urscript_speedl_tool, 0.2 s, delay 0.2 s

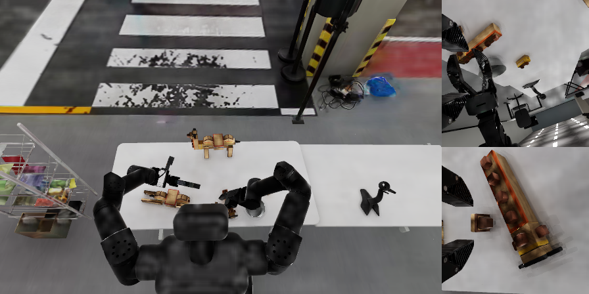R 17 1361 461, -49 86 12, -24 0 -97, 46. L -109 1241 518, 94 33 -8, 27 -87 -41, 58. Camera 1429, 1 85 53, 100 -2 0

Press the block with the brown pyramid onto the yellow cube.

speedl(in_tool([0.015, -0.001, 0.080, 0.01, 0.03, 0.00]), a=5) # right
rq_move(109) # right
speedl(in_tool([0.000, 0.000, 0.000, 0.00, 0.00, 0.00]), a=5) # left
rq_move(101) # left
